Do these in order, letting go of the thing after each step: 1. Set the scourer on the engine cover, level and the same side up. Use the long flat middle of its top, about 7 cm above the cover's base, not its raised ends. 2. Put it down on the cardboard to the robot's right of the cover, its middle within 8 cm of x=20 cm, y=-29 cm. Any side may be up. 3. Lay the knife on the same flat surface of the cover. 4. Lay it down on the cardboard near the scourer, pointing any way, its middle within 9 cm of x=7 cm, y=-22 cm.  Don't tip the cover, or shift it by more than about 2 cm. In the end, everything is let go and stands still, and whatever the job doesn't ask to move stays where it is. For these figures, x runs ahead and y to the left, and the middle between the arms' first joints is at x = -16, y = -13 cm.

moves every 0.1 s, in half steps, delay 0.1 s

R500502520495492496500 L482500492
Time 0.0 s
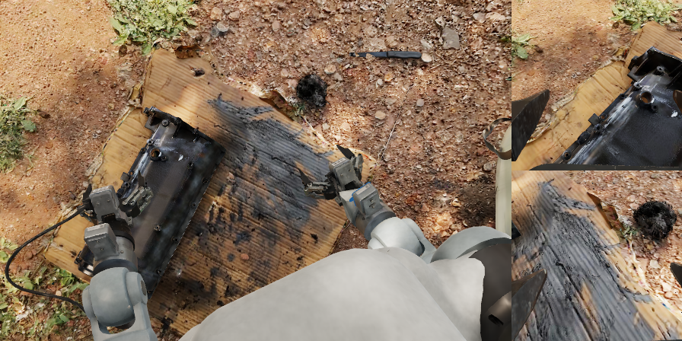C579 R533805321459560569586499552102e606709207 L427779305481559578596496526101e465720159

R500502539492484490500 L464500483
R501494580490472484500 L436502471e448482479
R499496598487464481500e553526639 L424504465e439476474
R504500621486458478500e551524677 L409504459
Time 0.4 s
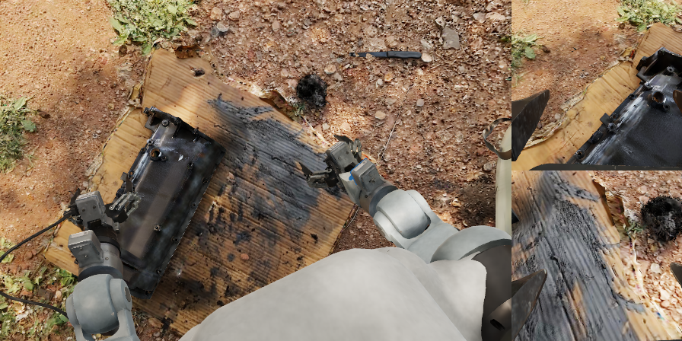C579 R533807329455569556577498564102e611711220 L419778302482559579597495526101e459718157

R501512619483454475500 L408504456
R504522621481456474500 L403504453
R507528620481456474500 L403504453
R510536603482464476500 L407504458
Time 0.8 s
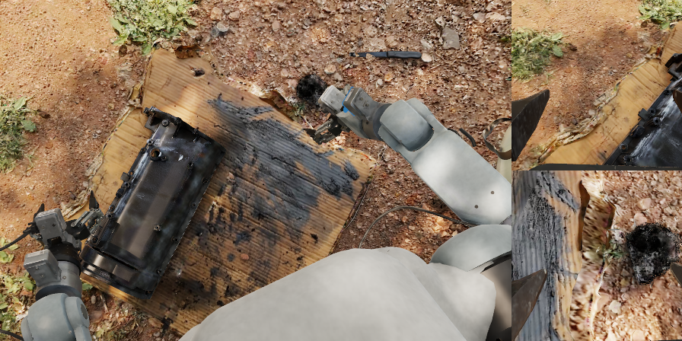C579 R532810353454584527547498588102e615714260 L399778293482559579597495525101e449713153

R512538589486470478500 L412506458
R509534552491482487500 L428506465
R510526535495490491500 L441506471
R505520509497496497500 L470504484
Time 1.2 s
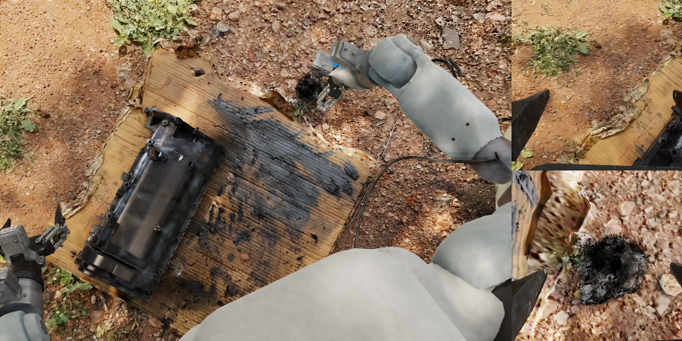C579 R534816365459590515534500594102e609713282 L386778287482559579597496526101e444711152

R498506505 L488502492
hold
hold
hold
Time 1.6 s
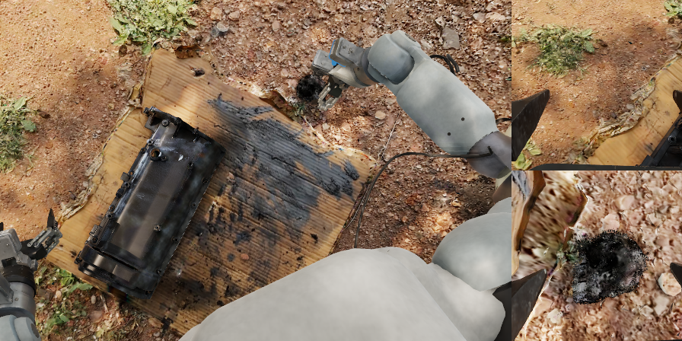C579 R534817366460591514533500594102e608713284 L383779286481559578596496526101e442710151

hold
R497506501
R497512501500502500500
R498514499500504500500
R498516499501504503500
R501516498501504503500
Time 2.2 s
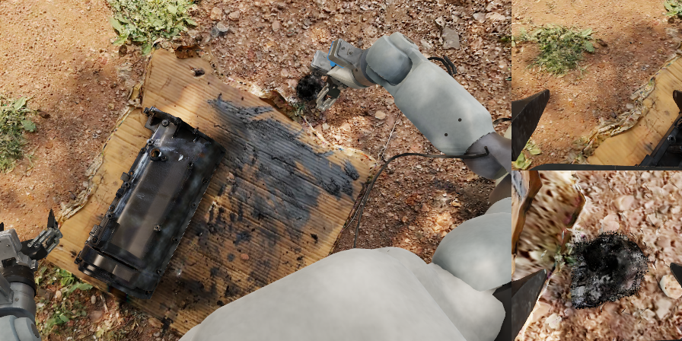C579 R533819366459590515534500594102e607714284 L383779286481559578596496526101e442710151

R504514495
R503512497500504500500
R501514498
R502518496499504502500
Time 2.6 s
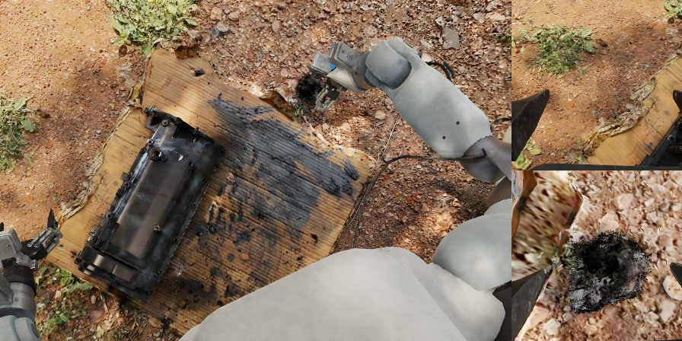C579 R533821366459590516537500593102e606715283 L383779286481559578596496526101e442710151

R503518499
R503518499500504500500
R503512499
R501512498
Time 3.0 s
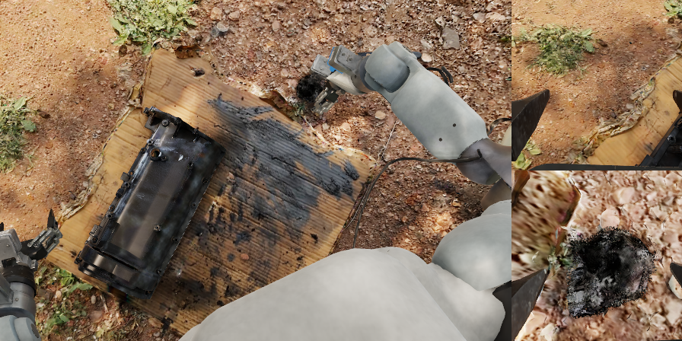C579 R533824366459589517539500592102e604716282 L383779286481559578596496526101e442710151

R505516498
R503518499
R502516501
R500516500
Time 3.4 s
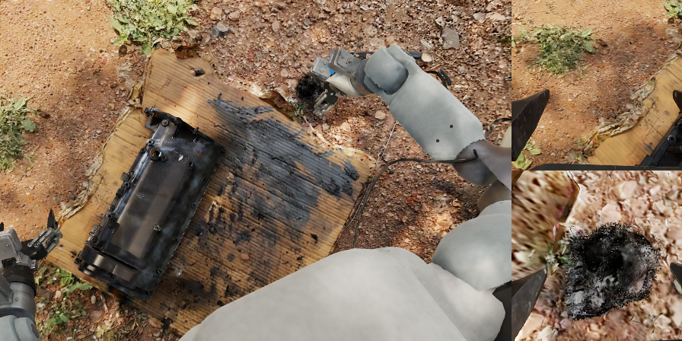C579 R533827366459589517539500592102e603717282 L383779286481559578596496526101e442710151

R502516501
R500516500
R500510500
R501510498
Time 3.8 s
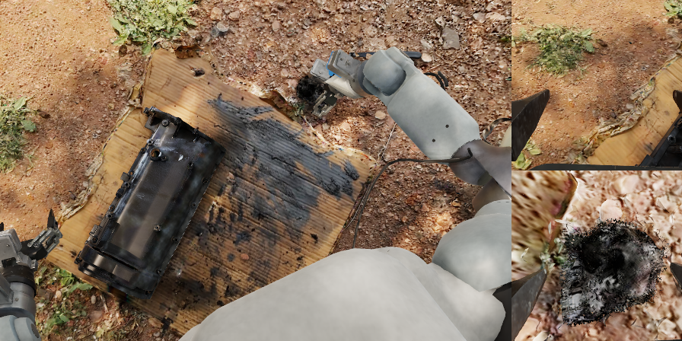C579 R533830366459589517539500592102e601718283 L383779286481559578596496526101e442710151

R500512500
R500512500
R502506501500502500492
R502502501500502500492
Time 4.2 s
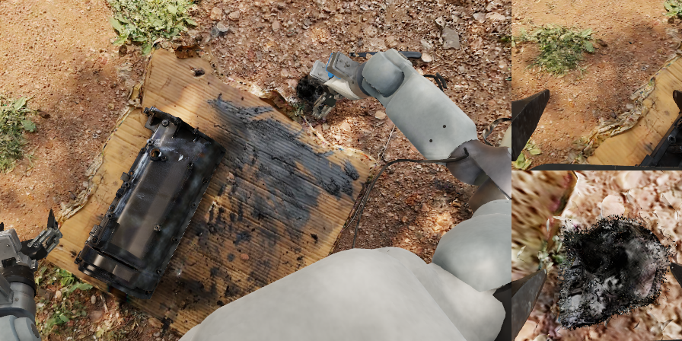C579 R533832366459589517539500592101e600719283 L383779286481559578596496526101e442710151

R500500500500500500484
R501502498500500500484
R501502498500500500484
R501502498500500500484
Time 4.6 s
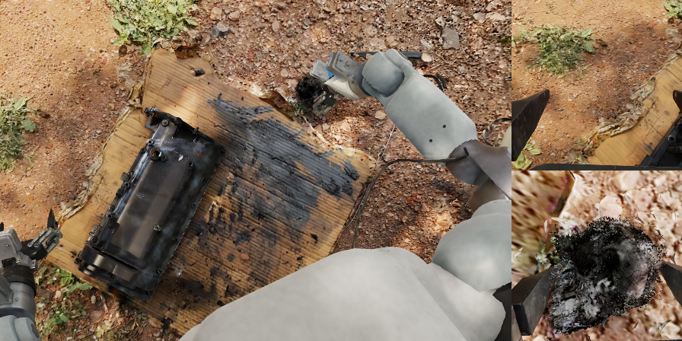C579 R533832366459589518539500592083e600719283 L383779286481559578596496526101e442710151

R502502496500500500484
R502502496500500500484
R501502498500500500484
R501502498500500500484
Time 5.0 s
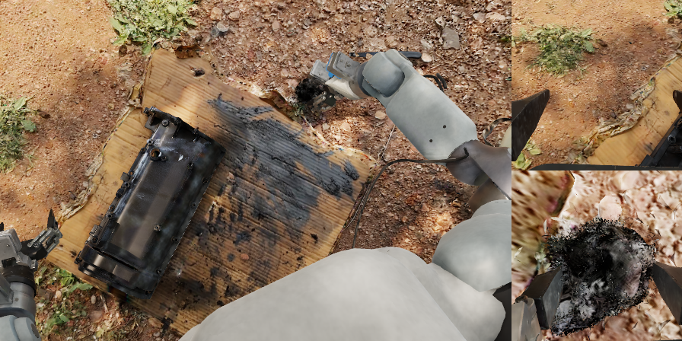C579 R533832366458589518540500592069e600719283 L383779286481559578596496526101e442710151

R501502498500500500484
R501502498500500500492
R501502498500500500492
R501502498500500500492
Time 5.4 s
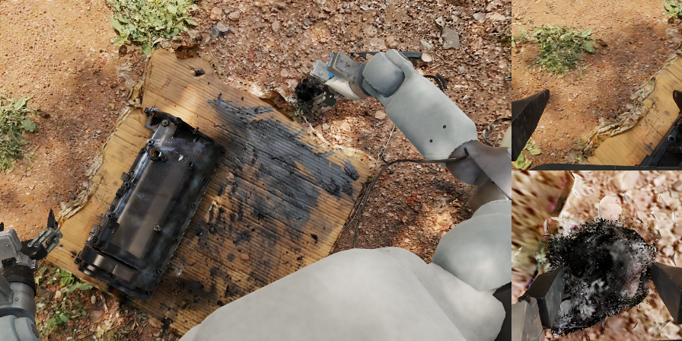C579 R533832366458589518539500592068e600719283 L383779286481559578596496526101e442710151

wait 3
R501482498
R501464498
R491440496
R480424495
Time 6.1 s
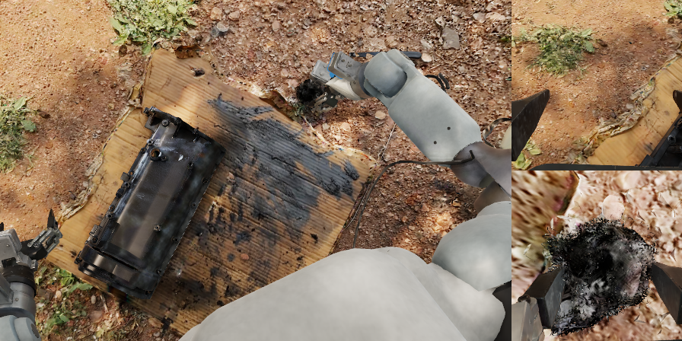C579 R534828365459590518540500592068e603718281 L383779286481559578596496526101e442710151

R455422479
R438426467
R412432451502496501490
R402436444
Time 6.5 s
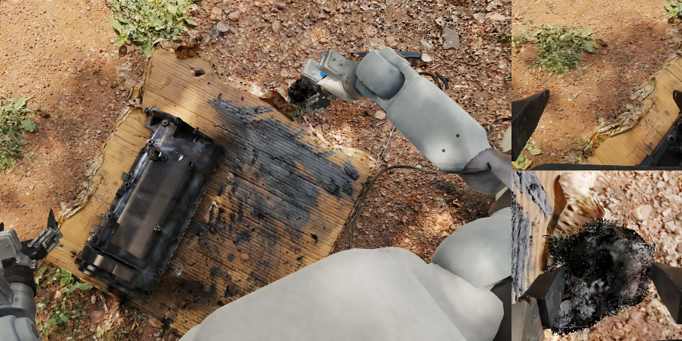C579 R526816360460590518540500591067e607716279 L383779286481559578596496526101e442710151

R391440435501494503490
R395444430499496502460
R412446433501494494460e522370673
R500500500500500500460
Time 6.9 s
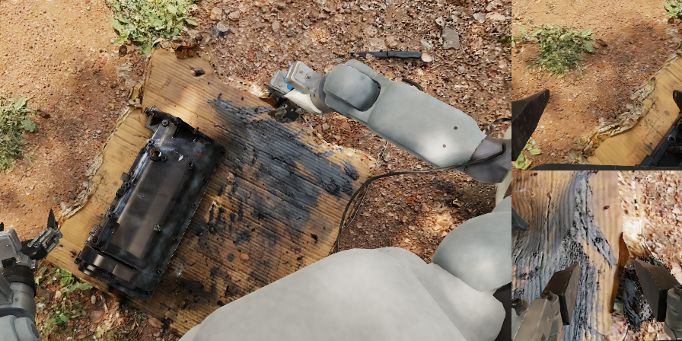C579 R506805349457589518540502591039e611709288 L383779286481559578596496526101e442710151

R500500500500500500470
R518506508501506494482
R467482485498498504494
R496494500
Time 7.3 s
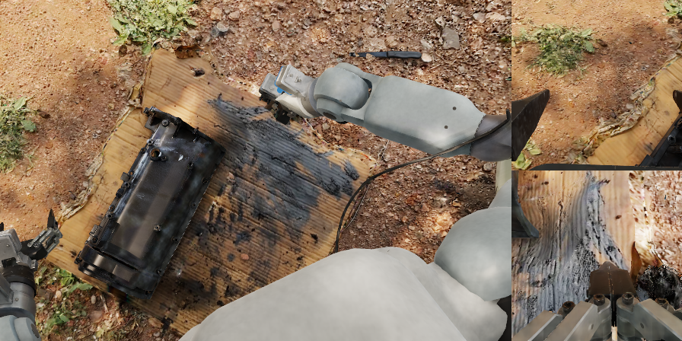C579 R504805348457589517541502591000e611702297 L383779286481559578596496526101e442710151

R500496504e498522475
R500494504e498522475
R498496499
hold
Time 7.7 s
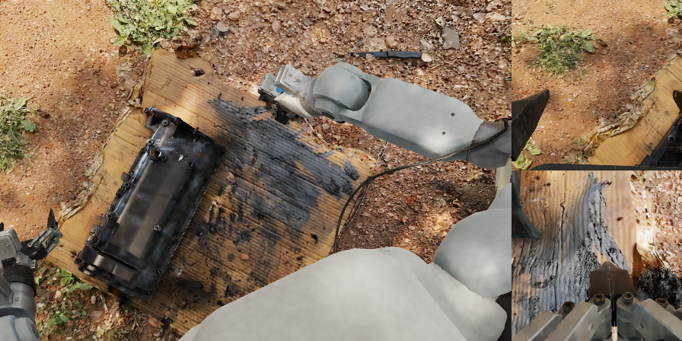C579 R504805348457589517541502591000e611705294 L383779286481559578596496526101e442710151

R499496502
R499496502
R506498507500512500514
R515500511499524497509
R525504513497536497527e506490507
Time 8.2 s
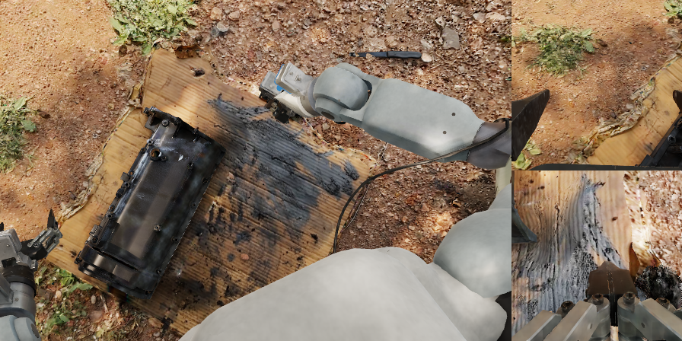C579 R505805349459589520547502588005e611705293 L383779286481559578596496526101e442710151

R528502520500544496521
R531502523499550497537
R528506515495552498526e488528473
R531504523495556496538e482526481
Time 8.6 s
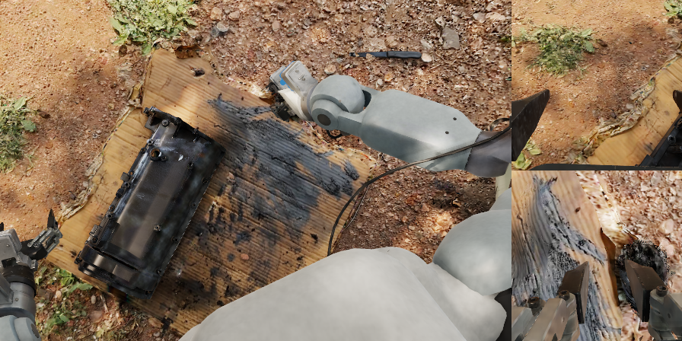C579 R512807353470591530574502567039e610708290 L383779286481559578596496526101e442710151

R530502527497556497527
R529504522496552498538
R534508522497550497526e477520494
R528504521499542497525e480506511
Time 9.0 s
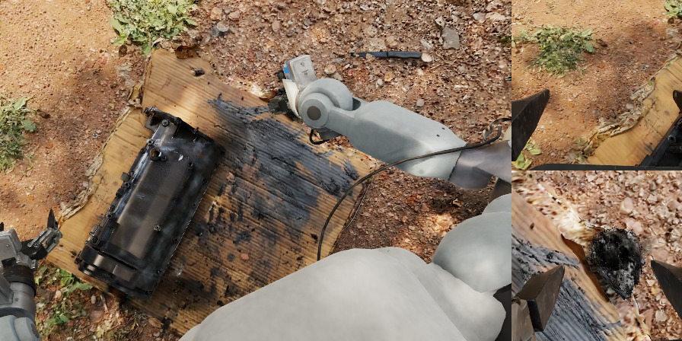C579 R519808357486592536594501534081e605714286 L383779286481559578596496526101e442710151

R518500519499532497514
R506498511500516500508
R498496510
R501496507
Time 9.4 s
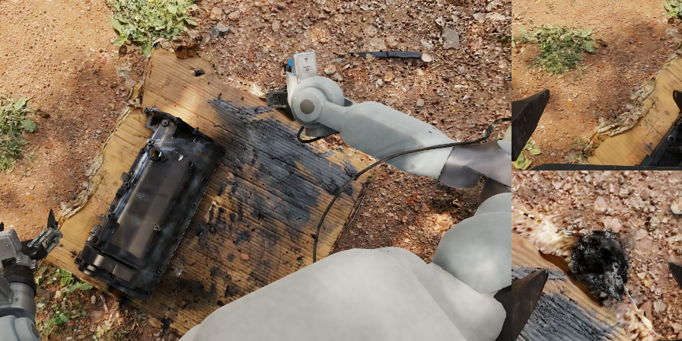C579 R522809359494593537599500516100e602716286 L383779286481559578596496526101e442710151

R499496506
R499494506
R499494506
R499494506
R499496506
R500496504
R500496504
R500496504
R500496504
R500496504
R498496504
R498496504
R498496504
hold
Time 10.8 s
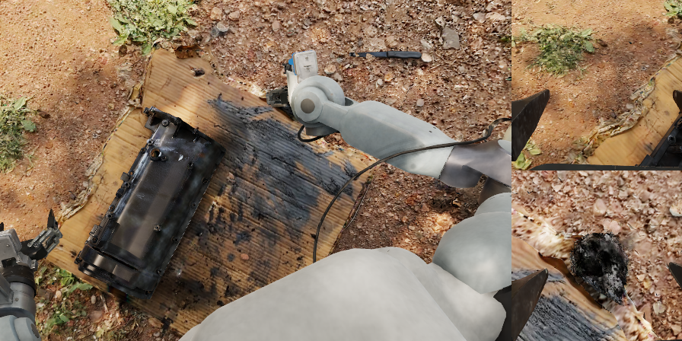C579 R522809360494593537599500515100e602715287 L383779286481559578596496526101e442710151

hold
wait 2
R502506501495504506500
R504510502489508515500
R516518507482514520500
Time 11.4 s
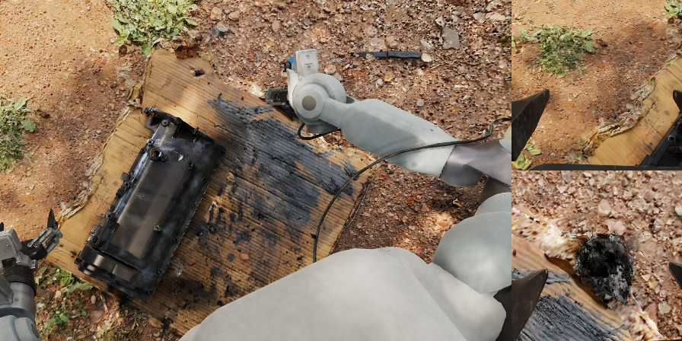C579 R521809360490593535599505514100e603715287 L383779286481559578596496526101e442710151

R521526507478516525500e527474517
R524528511479518528500e528470520
R527526517479518526500
R520524509481514522500
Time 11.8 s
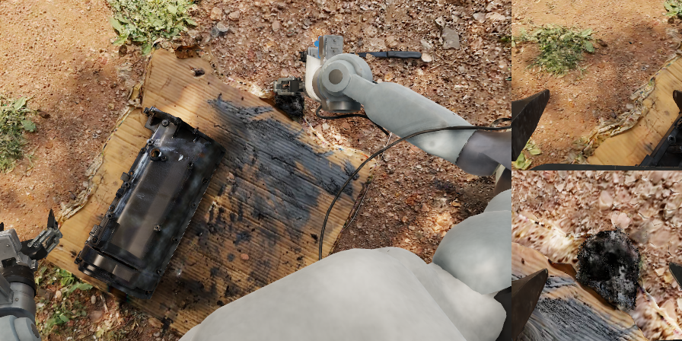C579 R522812361474594523597526501100e607711289 L383779286481559578596496526101e442710151

R520520509485512518500
R514514502492508507500e508486512
R512512499e506488511
R503506497
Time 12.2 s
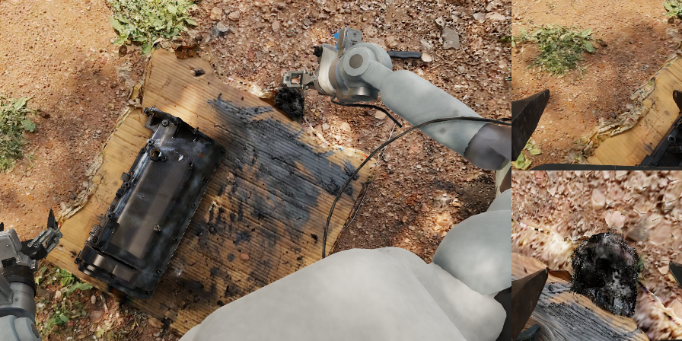C579 R524815363466592517593536492100e609709290 L383779286481559578596496526101e442710151

R502504496
R502504496
R502504496
R502504496
R502504496
R501504498
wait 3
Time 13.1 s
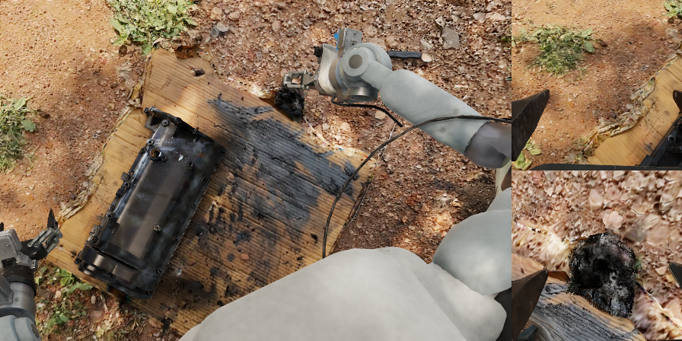C579 R525815362467593517593535492100e609709291 L383779286481559578596496526101e442710151

hold
R497506497
R495510496499500502500
R494514495
R495516496e499490517
R494514495499500502500e500486520
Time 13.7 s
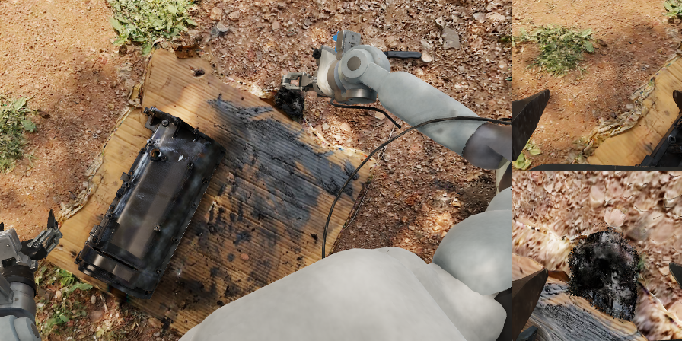C579 R523817361466592517593536492100e608709291 L383779286481559578596496526101e442710151

R500512500
R500512500499500502500
R498510499
R496508498
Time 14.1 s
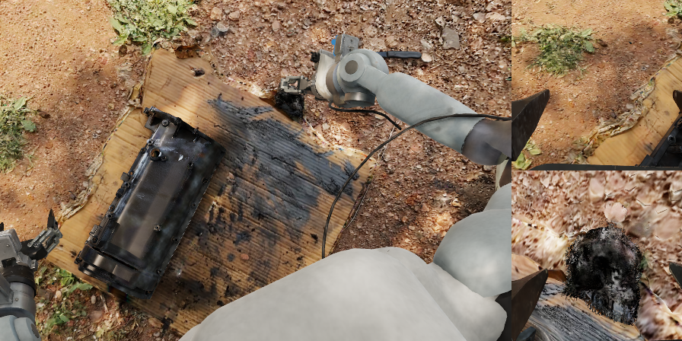C579 R523820361464592516592537491100e608708293 L383779286481559578596496526101e442710151

R495510498e497492516
R493512497e496492518
R498512499
R500514500
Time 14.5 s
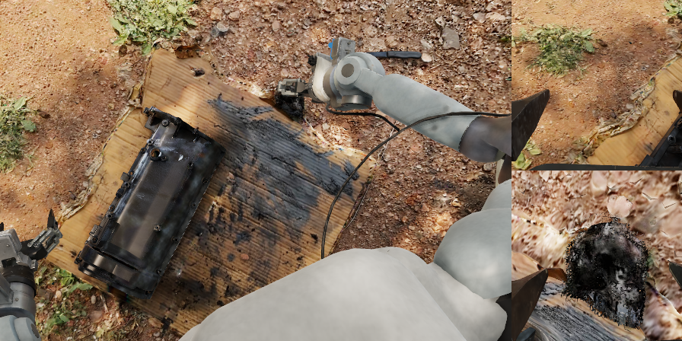C579 R521822360464592516592538492100e607707295 L383779286481559578596496526101e442710151

R495514498
R493512497
R496508500
R496508500e496494514
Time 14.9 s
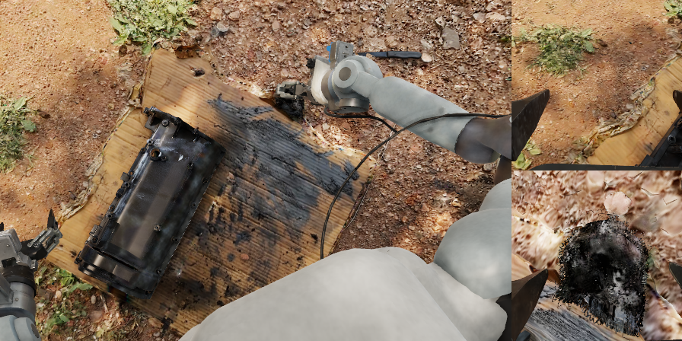C579 R521825359464592516592537491100e606708295 L383779286481559578596496526101e442710151

R496508500e496494514
R498508499
R500510500
R496508498
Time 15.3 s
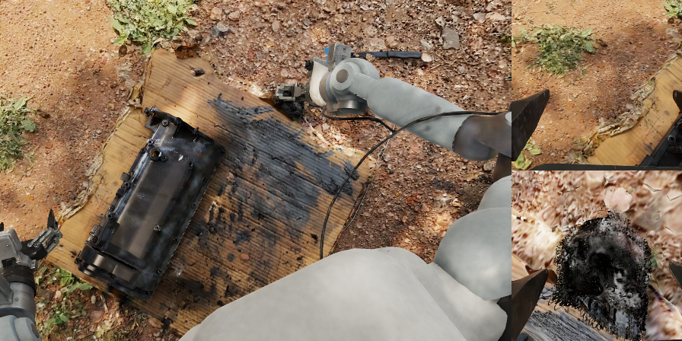C579 R520826359464592516592537491100e605708296 L383779286481559578596496526101e442710151

R496508498
R497504501500500500492
R497502501500500500492
R499500502500500500484
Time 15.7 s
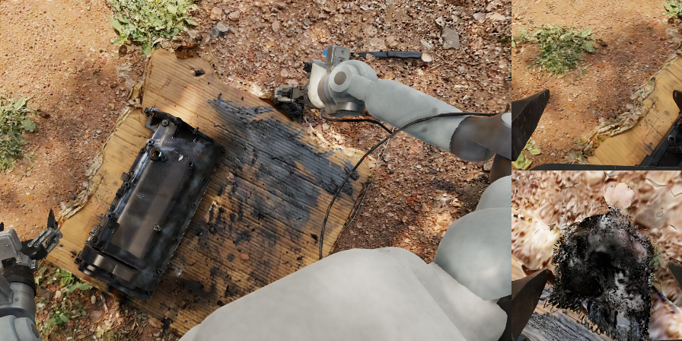C579 R519827358464592516592538492096e604709296 L383779286481559578596496526101e442710151

R503500499501500498484
R505500498501500498484
R509502495499500497484
R511506494499500497484
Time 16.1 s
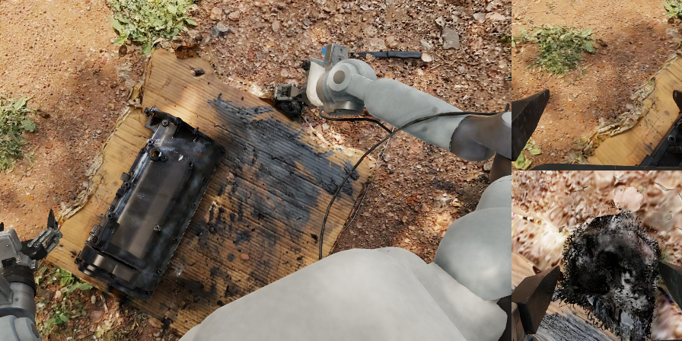C579 R518826359463591517592539492081e604708296 L383779286481559578596496526101e442710151

R514508493499500497484
R514508493499500497484
R510506493499500497484e498496505
R509506495499498497484e497498507
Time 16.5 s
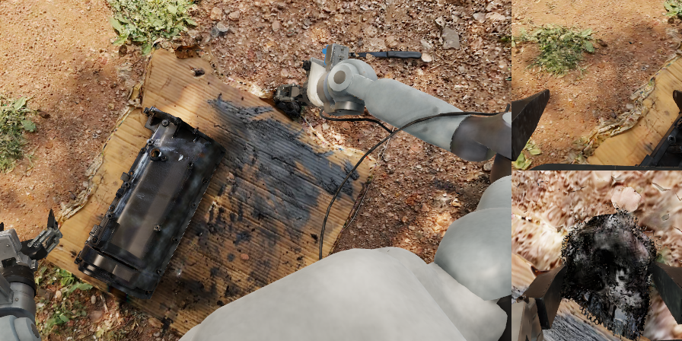C579 R518826359464592517592538491069e604708296 L383779286481559578596496526101e442710151

R509504495498498499492
R508504497498500499492
R508504497499500497492
R506504496
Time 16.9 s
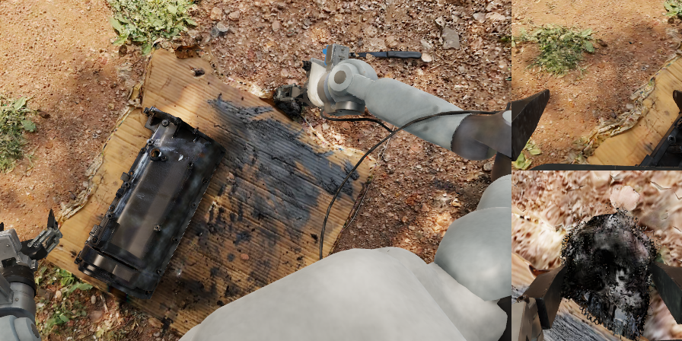C579 R519827359464592516592538492069e604708297 L383779286481559578596496526101e442710151

R506504496
R506504496
R505504498
R505504498
R505502498
R505502498
R505502498
R505502498
R505502498
R503502497
R503502497
R503502497
R503502497
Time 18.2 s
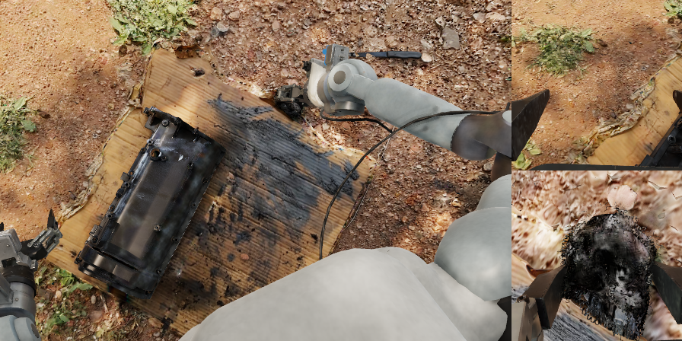C579 R519827359464592516592537492068e604708297 L383779286481559578596496526101e442710151

R503502497
R503502499
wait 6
R503494499
R503486499
R502480501
R497478503
R490472507
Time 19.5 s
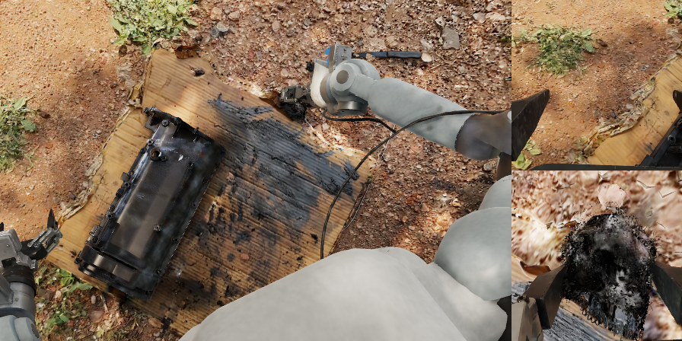C579 R521826358466593515593535492068e606707297 L383779286481559578596496526101e442710151

R489470506
R489478506
R487486505
R487490505
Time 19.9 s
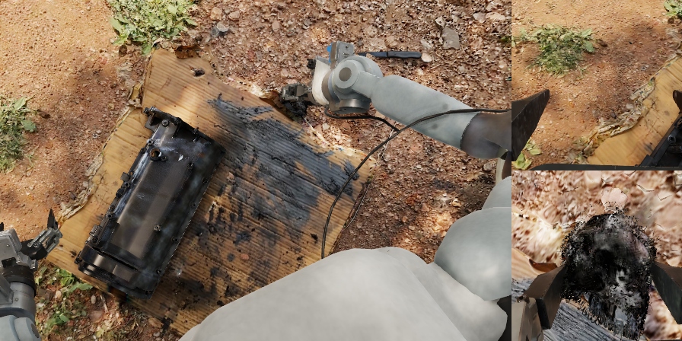C579 R522823358466593516593536492068e608705297 L383779286481559578596496526101e442710151

R487490505
R487490505
R489492504
R492494503
R494496504
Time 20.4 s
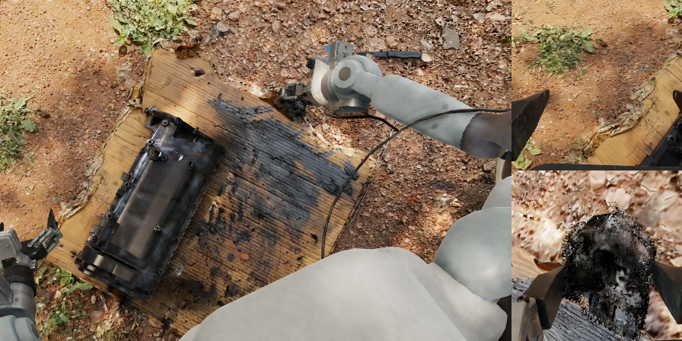C579 R521822358465592516593536492068e608705297 L383779286481559578596496526101e442710151

R497498503
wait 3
R496482500
R491466496502498501490
R474450486504488500490
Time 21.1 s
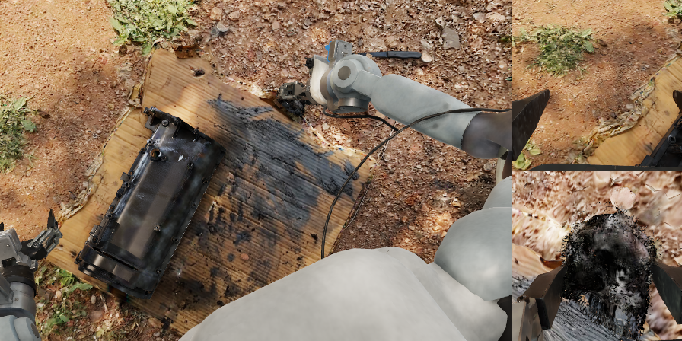C579 R520820358465592516593537492068e608705297 L383779286481559578596496526101e442710151

R459444470507482499490
R431440453512472499490
R417440440513466495490
R405442433513462495490
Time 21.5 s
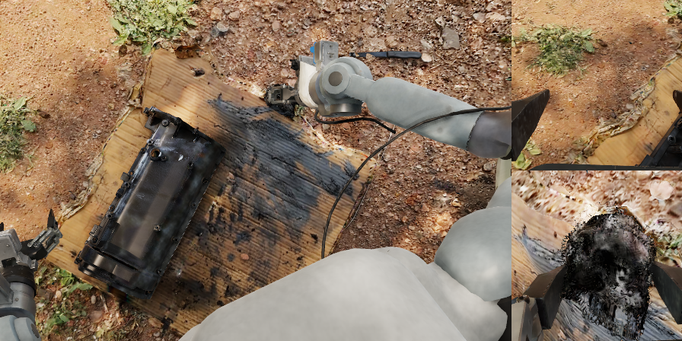C579 R511809352465592517593535507068e609703298 L383779286481559578596496526101e442710151

R396442429514460498490
R399452428515458496490
R400458426515458496490
R397470427515458496490
